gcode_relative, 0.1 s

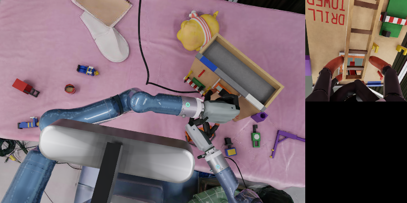R 408 -203 147, 93 -36 -1, 35 92 -16, 47, tips 29 97 122, 23 136 141, 4 69 73, -14 77 67, -32 79 67. L 448 -216 239, 77 -17 -61, -35 -92 -18, 44, tips -17 89 124, -3 128 151, 7 71 81, 25 77 72, 45 80 77. Camera 228 -36 1111, 18 4 -98, 20 -98 0

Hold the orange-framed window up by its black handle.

T1 G91 G1 X0.0 Y0.0 Z0.0 A0.0 B0.0 C0.0 S0.0
T2 G91 G1 X1.5 Y-0.4 Z-1.8 A0.0 B0.0 C0.0 S42.3
